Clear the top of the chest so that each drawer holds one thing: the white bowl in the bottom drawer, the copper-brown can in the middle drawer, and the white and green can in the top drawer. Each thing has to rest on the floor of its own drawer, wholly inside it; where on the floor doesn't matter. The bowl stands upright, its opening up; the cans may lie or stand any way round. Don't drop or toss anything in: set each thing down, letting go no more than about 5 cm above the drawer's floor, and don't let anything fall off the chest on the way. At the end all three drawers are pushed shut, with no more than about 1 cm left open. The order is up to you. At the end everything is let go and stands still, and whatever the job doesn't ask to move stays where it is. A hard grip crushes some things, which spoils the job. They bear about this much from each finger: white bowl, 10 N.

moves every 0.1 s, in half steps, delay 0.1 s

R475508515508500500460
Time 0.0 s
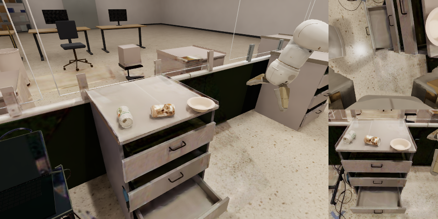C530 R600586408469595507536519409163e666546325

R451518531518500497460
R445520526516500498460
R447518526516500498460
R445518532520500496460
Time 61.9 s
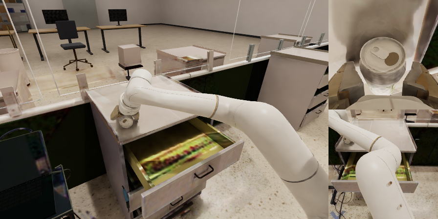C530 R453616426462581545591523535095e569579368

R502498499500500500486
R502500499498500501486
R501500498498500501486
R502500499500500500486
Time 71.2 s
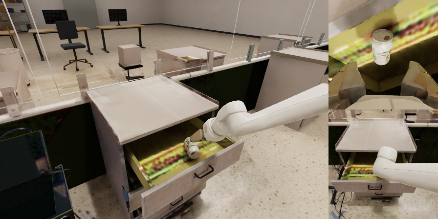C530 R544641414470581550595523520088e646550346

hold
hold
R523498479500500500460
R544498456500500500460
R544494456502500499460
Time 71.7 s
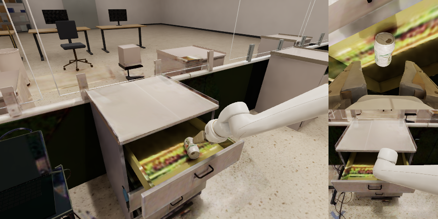C530 R548641411470582549595523520064e648549343

R544494456502498499477
R546496451501498502490
R553494452
R536494467
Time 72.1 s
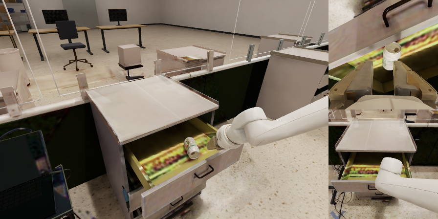C530 R557641401470582549595523520033e656546331

R534500467
R541512455
R551512452
R533506470
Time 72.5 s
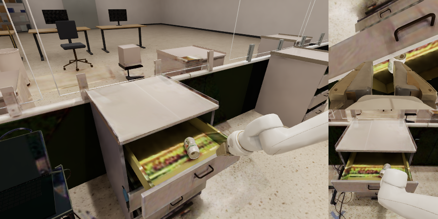C530 R566642392470581549595523520033e661545320

R514530490
R501560498
R503576497
R498554494
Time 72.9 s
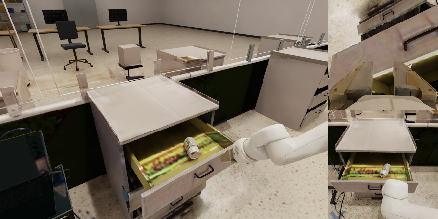C530 R569649390470581551595523519033e661545318

R494554502
R489564512
R493550504
R488524510
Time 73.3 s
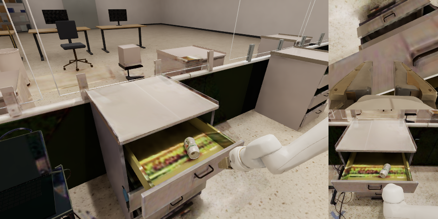C530 R568660392470581551595524520033e657546328

R483508521
R481506526
R481504528
R475504536
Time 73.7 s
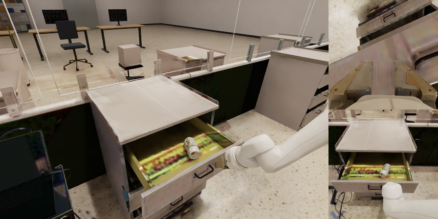C530 R566662395470581550595523520032e654548334

R470502546
R467502553
R465502554
R465502554
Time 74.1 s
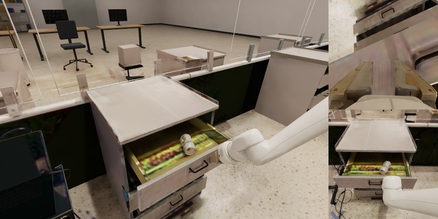C530 R560662404470581550595523521032e650550342

R465502554
R466502556
R466502556
R466502556
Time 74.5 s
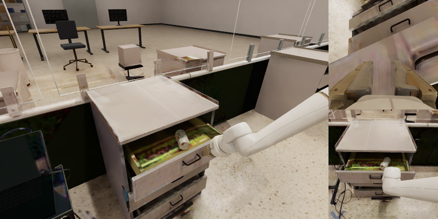C530 R553663414470581550595523521032e645553350

R466502556
R466502556
R469502551
R480502533
